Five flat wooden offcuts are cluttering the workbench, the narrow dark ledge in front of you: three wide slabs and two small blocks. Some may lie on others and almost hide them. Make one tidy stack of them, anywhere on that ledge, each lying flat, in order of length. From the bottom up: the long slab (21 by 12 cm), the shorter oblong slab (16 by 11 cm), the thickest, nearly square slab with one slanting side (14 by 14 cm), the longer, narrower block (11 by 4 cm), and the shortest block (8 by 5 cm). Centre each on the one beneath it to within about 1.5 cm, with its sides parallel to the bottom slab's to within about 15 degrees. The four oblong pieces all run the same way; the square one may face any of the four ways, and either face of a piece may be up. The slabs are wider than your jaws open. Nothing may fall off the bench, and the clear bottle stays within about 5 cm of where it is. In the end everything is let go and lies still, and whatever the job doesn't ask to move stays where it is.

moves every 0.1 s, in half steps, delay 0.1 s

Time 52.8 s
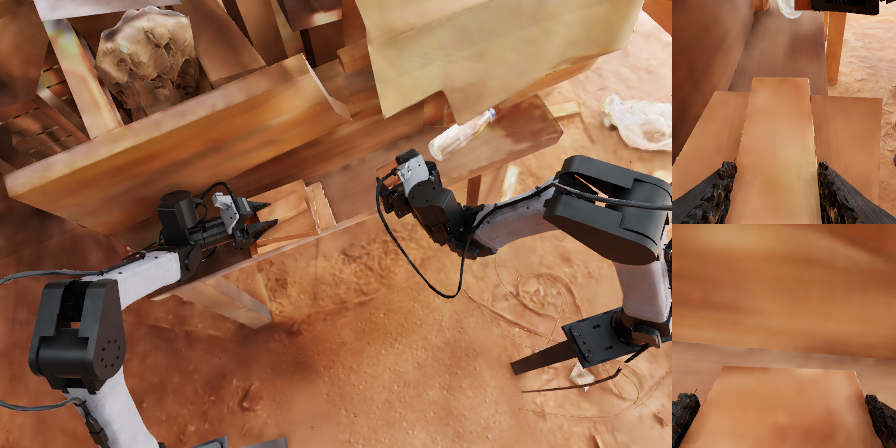C564 R505698371458531585589494545083 L439700351585532543543508410041

R498498499 L497498505501494506509
R481492493 L498474506507494504509
R464484487 L500450507512496503500
R440476479502498501490 L504430505515498502500
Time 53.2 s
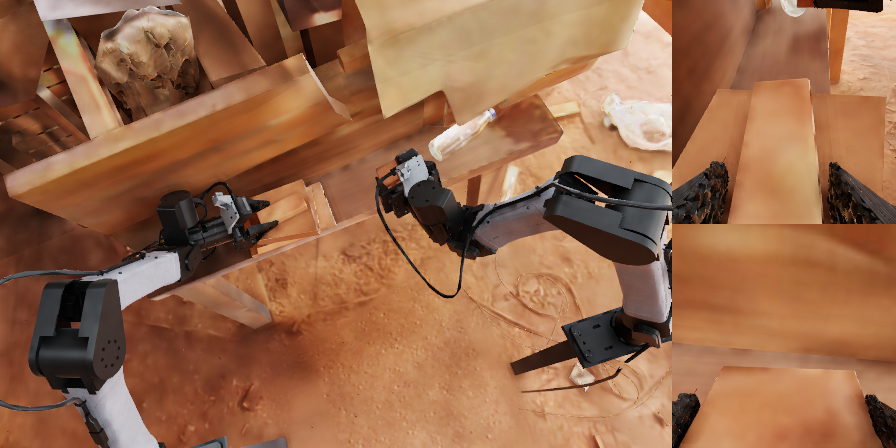C564 R504697371457530585589495546083 L439701351584532544544509410052

R432478474 L505412503519498503500
R448490477499504494490 L505404503522498502500
R453494480498508492490 L508402495522498502500
R455496481498510492490 L510414488521498501500
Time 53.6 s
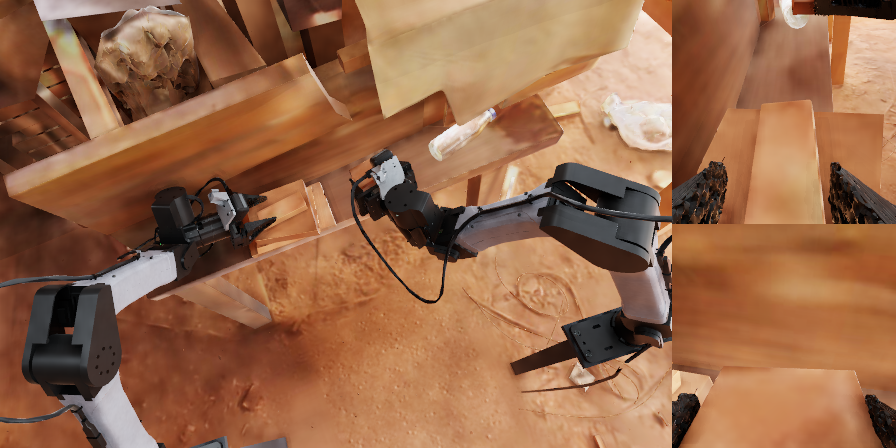C564 R490689366451526584586498551083 L439695352584530545544513411052

R456498484498510492490 L509428482516498501500
R452498479498510492490 L501440468511492502505
R447498479498510492490 L494446456506486499505
R457502482496510491490 L492450457506486499500
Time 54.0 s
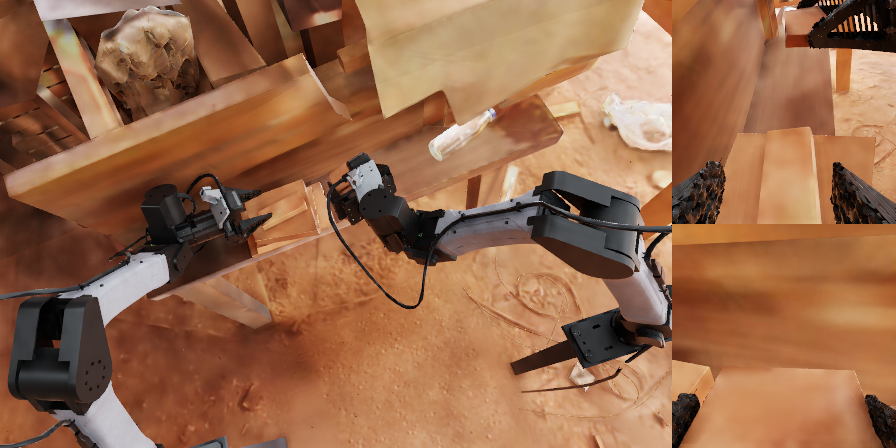C564 R477684363451524584586499551083 L438688348583529547545516412056

R453510480498510492490 L478448453502476497509
R449520480499510490490 L462448448499466494509
R460526484499510490490 L463456453497468493505
R458532481497510489490 L451452457497462493510
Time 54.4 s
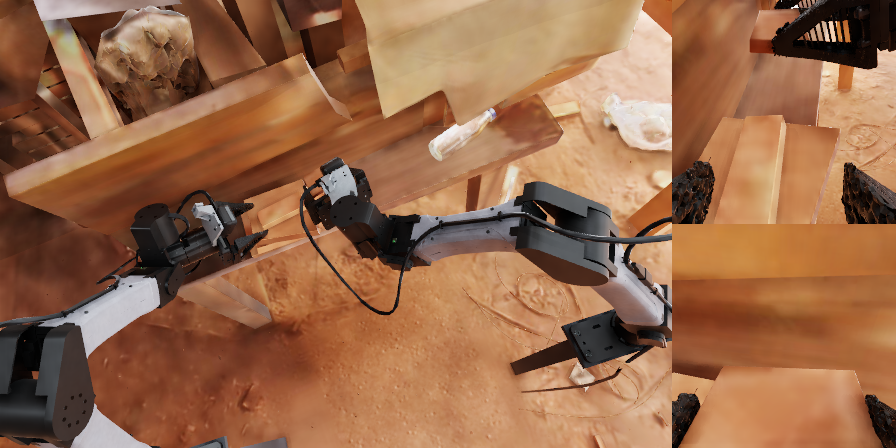C564 R467682359450523584586500551083 L436686340580530552551512415065

R455528481499510490490 L439454457495456492509
R461522487500510493490 L447462457494460494505
R458526483500510493490 L445460456494460491509
R461530483499510490490 L443462455494458491509
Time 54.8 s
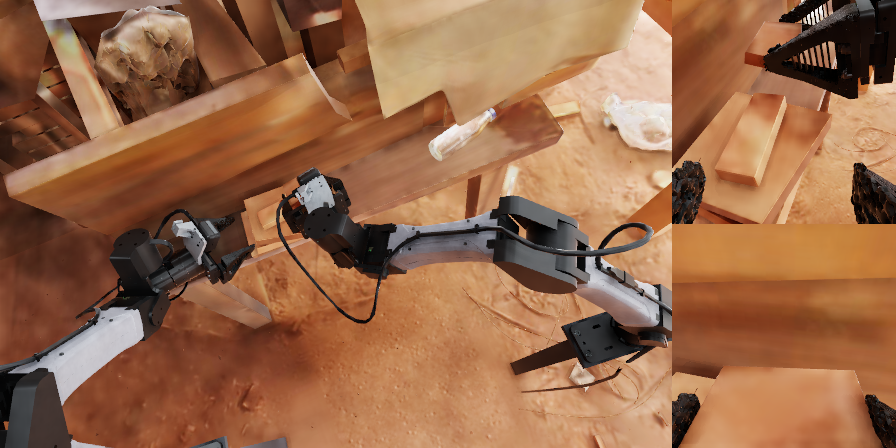C564 R457683356450522584586500552083 L429682332571532562564506424076

R465528488501510491490 L446474454491460492505
R477534488499508490490 L449476456491464492509
R488534493499510487490 L455484462490466494509
R492532497497510489490 L456496461487468494500
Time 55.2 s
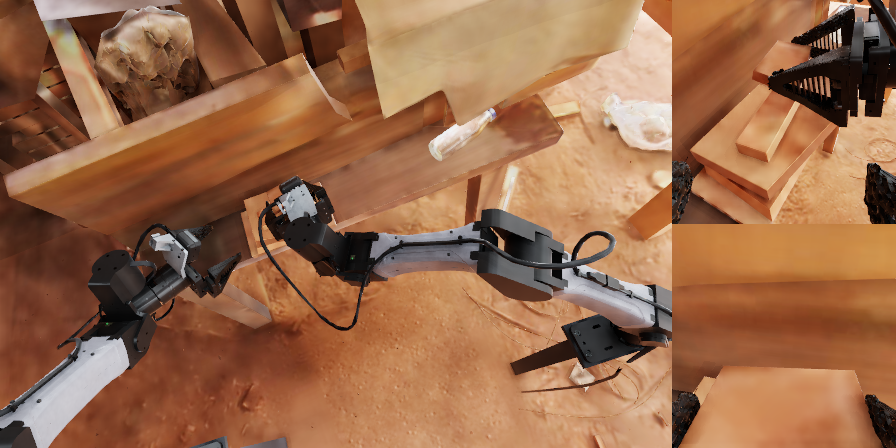C564 R449685353449521584586501552083 L423678326562531572575503434088

R497530498499510490490 L464498463487472494500
R502528497499508490490 L469500471489478495500
R502530497499508490490 L474502474490480496500
R499530497499508490490 L475504475490482496500
